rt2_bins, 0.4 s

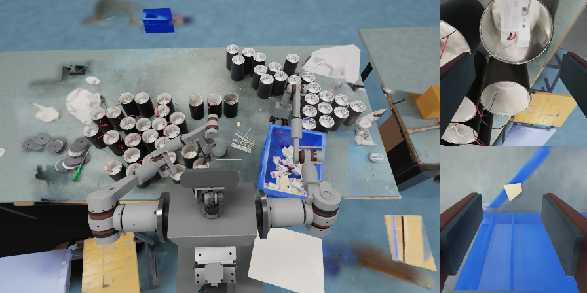R 610 -384 119, -11 3 -99, -23 -97 0, 45. L 358 64 250, -9 22 -97, -93 -38 1, 64. Camera -192 -24 1414, 47 -1 -88, -3 -100 -1

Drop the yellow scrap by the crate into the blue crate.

0 127 128 110 128 132 125 112 128 128 128 128 127 129 41
